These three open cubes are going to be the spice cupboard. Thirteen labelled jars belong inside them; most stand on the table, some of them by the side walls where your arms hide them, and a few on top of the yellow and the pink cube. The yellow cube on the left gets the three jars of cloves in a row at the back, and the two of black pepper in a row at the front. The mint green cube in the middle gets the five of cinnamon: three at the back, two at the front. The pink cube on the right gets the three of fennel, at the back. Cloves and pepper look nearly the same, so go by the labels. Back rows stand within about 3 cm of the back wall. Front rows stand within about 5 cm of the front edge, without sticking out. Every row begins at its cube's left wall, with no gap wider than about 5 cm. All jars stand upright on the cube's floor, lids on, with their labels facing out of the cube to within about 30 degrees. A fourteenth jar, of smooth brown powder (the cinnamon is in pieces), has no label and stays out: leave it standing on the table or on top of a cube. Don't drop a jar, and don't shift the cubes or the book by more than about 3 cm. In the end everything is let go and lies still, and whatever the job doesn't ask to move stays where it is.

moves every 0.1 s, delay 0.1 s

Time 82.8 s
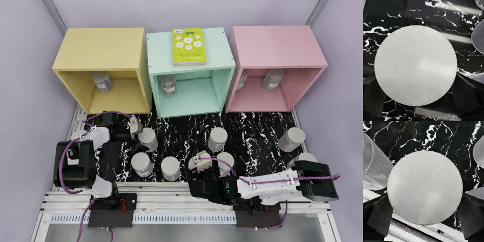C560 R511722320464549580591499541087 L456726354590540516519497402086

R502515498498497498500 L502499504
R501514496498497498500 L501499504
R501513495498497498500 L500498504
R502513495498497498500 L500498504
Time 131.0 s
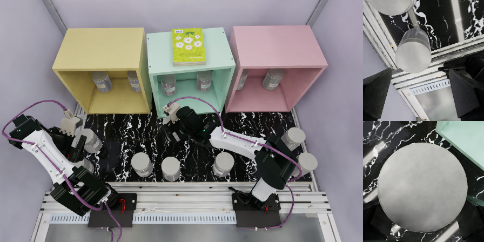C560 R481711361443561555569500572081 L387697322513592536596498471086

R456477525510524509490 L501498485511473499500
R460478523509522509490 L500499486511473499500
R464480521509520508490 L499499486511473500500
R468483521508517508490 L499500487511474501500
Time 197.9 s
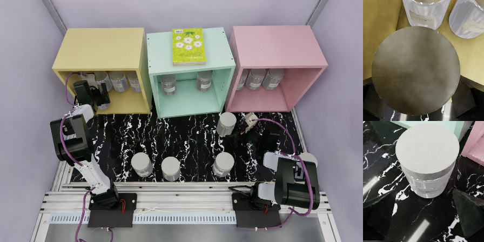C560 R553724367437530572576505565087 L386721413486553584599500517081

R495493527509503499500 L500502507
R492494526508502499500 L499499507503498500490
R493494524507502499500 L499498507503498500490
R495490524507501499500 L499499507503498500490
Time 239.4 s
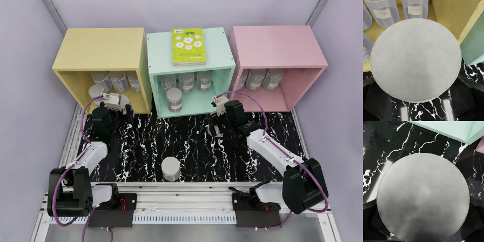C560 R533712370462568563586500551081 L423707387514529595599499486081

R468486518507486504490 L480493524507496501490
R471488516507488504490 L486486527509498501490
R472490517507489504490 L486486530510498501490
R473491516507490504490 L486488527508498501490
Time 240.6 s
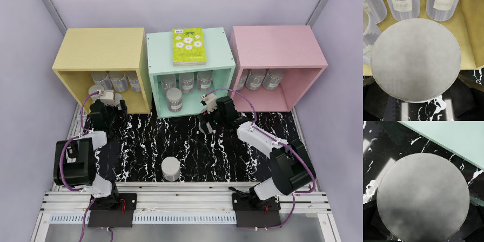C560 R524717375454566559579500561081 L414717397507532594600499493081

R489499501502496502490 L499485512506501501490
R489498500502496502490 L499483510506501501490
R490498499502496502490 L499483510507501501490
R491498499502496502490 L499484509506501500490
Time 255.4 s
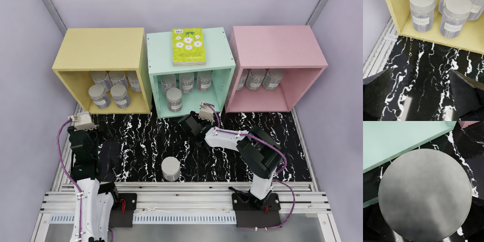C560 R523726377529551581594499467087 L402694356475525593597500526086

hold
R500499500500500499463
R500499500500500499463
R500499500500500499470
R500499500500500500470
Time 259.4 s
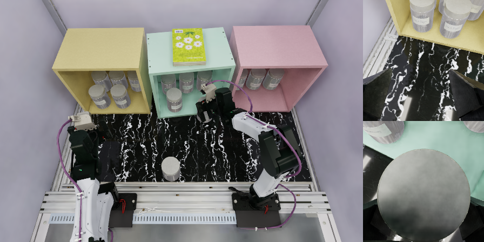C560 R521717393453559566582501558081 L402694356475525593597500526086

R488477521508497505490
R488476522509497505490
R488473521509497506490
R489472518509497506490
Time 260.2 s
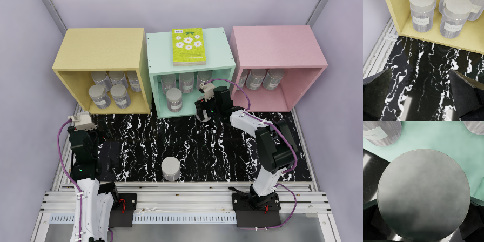C560 R521719395453560565582502558081 L402694356475525593597500526086

R490472515509497505490
R492478511507498504490
R496487505504498502490
R499496501
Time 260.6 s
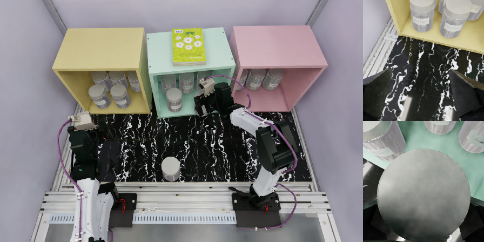C560 R518712399448552568580501560081 L402694356475525593597500526086

hold
R501500498
hold
hold
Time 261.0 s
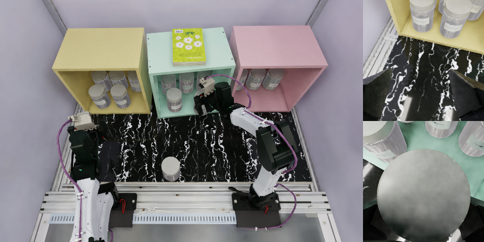C560 R518712399448552568580501560081 L402694356475525593597500526086

hold
hold
hold
hold
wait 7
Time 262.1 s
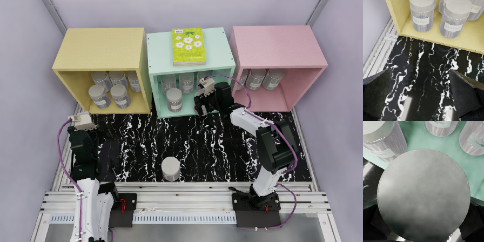C560 R518713399448552567580501560081 L402694356475525593597500526086

hold
R496505513
R492510524501501500490
R490511526
R489518529
R490523525
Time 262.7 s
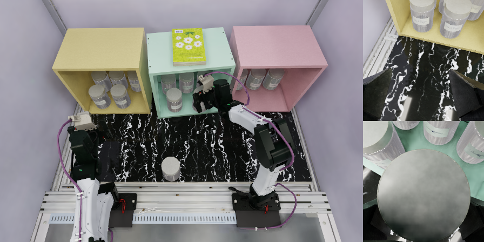C560 R516712404448551568580501560081 L402694356475525593597500526086

R491521525
R491518524
R493515520
R494515517
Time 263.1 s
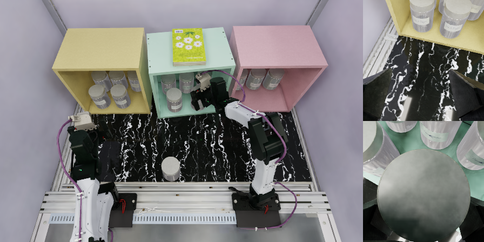C560 R514716409448552568580501560081 L402694356475525593597500526086

R495515515
R495517514
R495517514
R495517514
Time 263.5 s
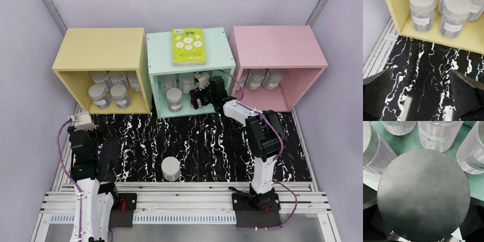C560 R513717411448552568580501560081 L402694356475525593597500526086

R495515513
R496512512
R496510510
R497510509
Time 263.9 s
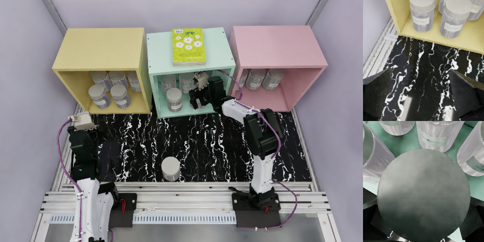C560 R513719412448552568580501560081 L402694356475525593597500526086

R497510508
R498510508
R498510507
R499507504
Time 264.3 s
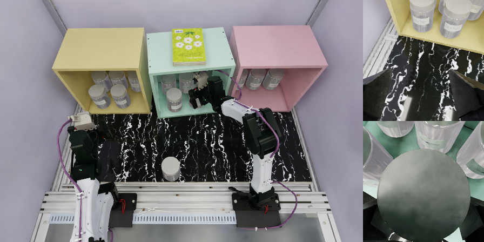C560 R512721414448552568580501560081 L402694356475525593597500526086

R499501502
R500497502
R500497501
hold
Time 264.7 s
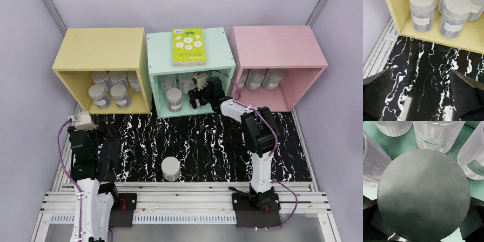C560 R512721415448552568580501560081 L402694356475525593597500526086

hold
hold
hold
R500500499500500500514
R500500499499500500507
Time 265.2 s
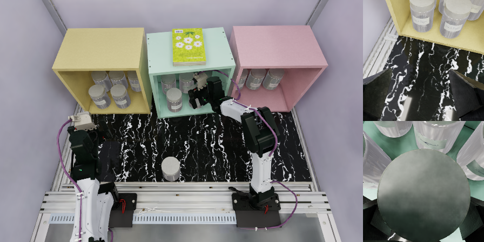C560 R512721415448552568580501560081 L402694356475525593597500526086

R500500499500500500507
R501501498
R501504496
R502506495
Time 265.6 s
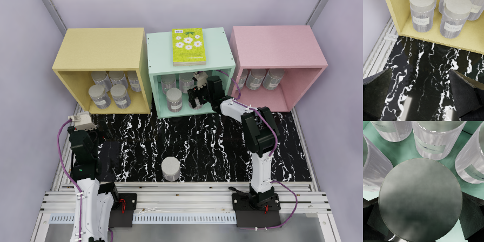C560 R512720416448550569580500560086 L402694356475525593597500526086

R502506495
R510503487
R517500479498499500500
R525498468
R530489465500500500500
R527483468503503500500
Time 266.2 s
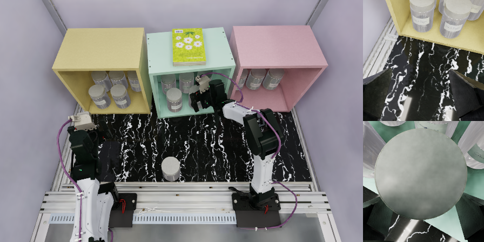C560 R518722408450554568581502559086 L402694356475525593597500526086

R521482470504505500500
R514486465503508499500
R512492459502512497500
R509494462501513497500
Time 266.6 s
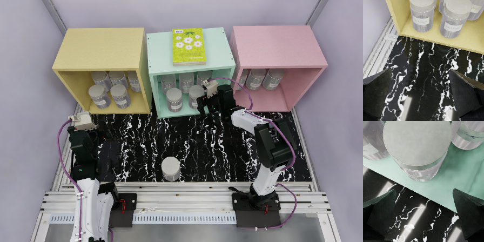C560 R524717399454552572584498554086 L402694356475525593597500526086

R508493460500513498500
R513493461499514499500
R519498462498515499500
R527500463496516499500
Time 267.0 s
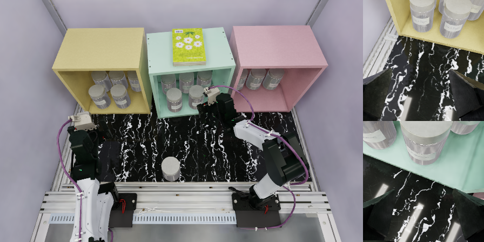C560 R525713389461550577588495547086 L402694356475525593597500526086

R532502464495516499500
R537505465493516498500
R542506466493516498500
R546506468493516499500
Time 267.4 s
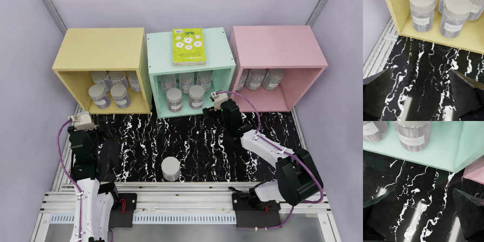C560 R533708379472549582594495535086 L402694356475525593597500526086

R549507468492516499500
R540512475492513498500
R539511476492513499500
R539513476491513499500
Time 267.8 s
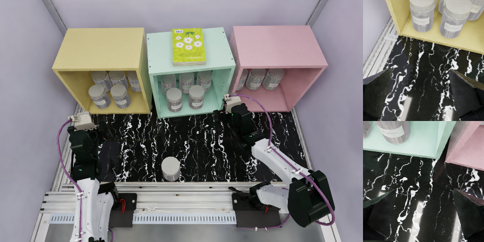C560 R544703373481549585597496524086 L402694356475525593597500526086

R547513472491515499500
R537512478492512499500
R536510478493511500500
R537512478492511500500
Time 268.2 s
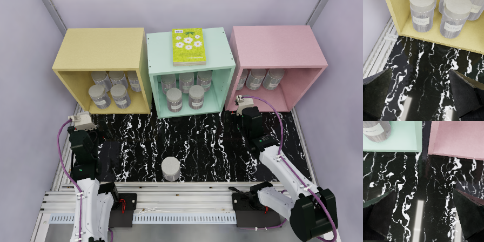C560 R555701369490549587599497513086 L402694356475525593597500526086

R544512475491513501500
R546507474493514502500
R542507474493512502500
R540508475493511502500
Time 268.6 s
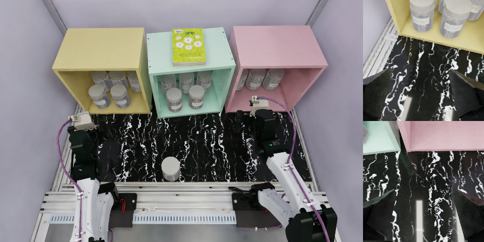C560 R570697365504548588600498496086 L402694356475525593597500526086

R537509478492510502500
R531508481493508502500
R524507485494506502500
R518503488495504502500
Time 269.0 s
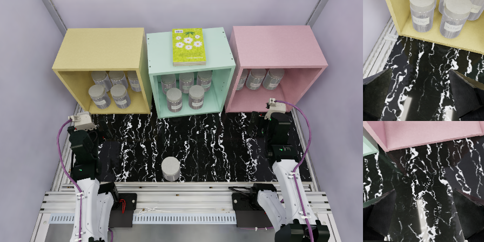C560 R583697360515550585598500482086 L402694356475525593597500526086

R510502492496501501500
R508500494497501501500
R506497496498501501500
R507495497499501500500
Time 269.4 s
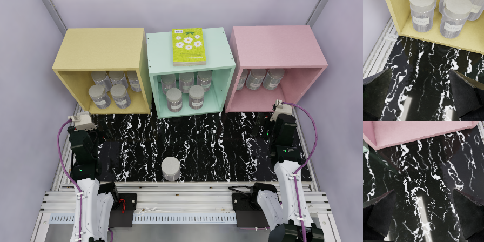C560 R587697358518552583598500478086 L402694356475525593597500526086

R508494498500502500500
R507495498
R507496498500501500500
R507495498500501500500
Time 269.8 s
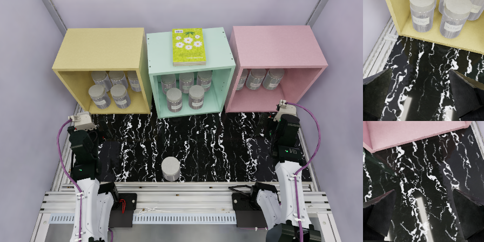C560 R589696357521551583597500475086 L402694356475525593597500526086

R504496498
R502497499
R499497500
R499498500
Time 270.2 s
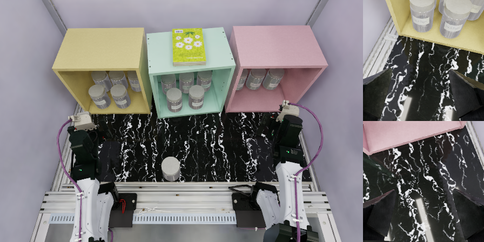C560 R591695357523551583596500473086 L402694356475525593597500526086

R498498500
R498498500
hold
hold
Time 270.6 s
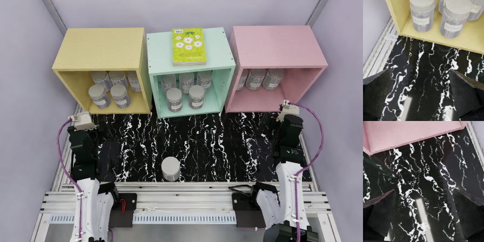C560 R591695357522550584597501474086 L402694356475525593597500526086

R500503500
R500503500
R501502500
hold
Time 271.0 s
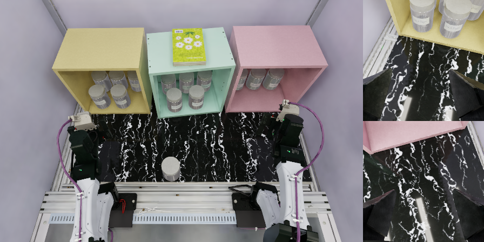C560 R591695357521552583597501475086 L402694356475525593597500526086

hold
hold
hold
hold
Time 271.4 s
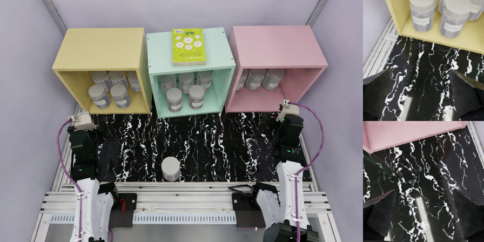C560 R591695357521552583597501475086 L402694356475525593597500526086

hold
hold
hold
hold
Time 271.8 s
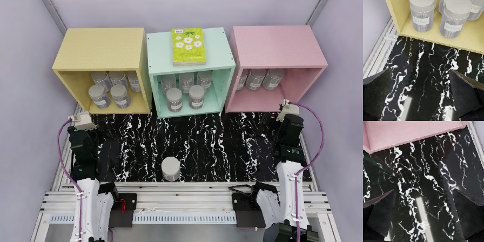C560 R591695357521552583597501475086 L402694356475525593597500526086

hold
hold
hold
hold
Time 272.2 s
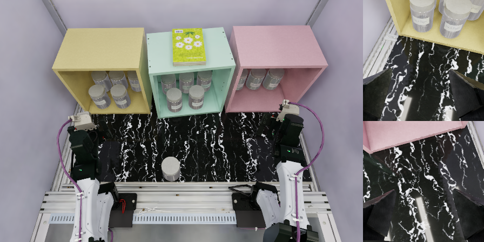C560 R591695357521552583597501475086 L402694356475525593597500526086

done
